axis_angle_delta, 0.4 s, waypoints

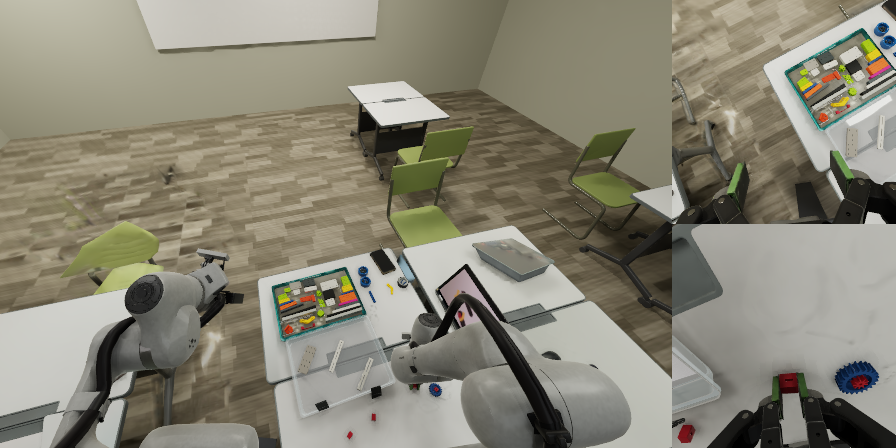R 258 -264 21, -25 -3 -97, 10 -100 0, 20. L 351 356 395, 49 -1 -87, -2 -100 -1, 88. Camera -55 5 1137, 70 4 -71, 7 -100 1

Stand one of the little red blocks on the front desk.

right position: 3.3 -0.5 3.2; rotation: 0.01 0.08 1.00 2.8; gripper: 0.0
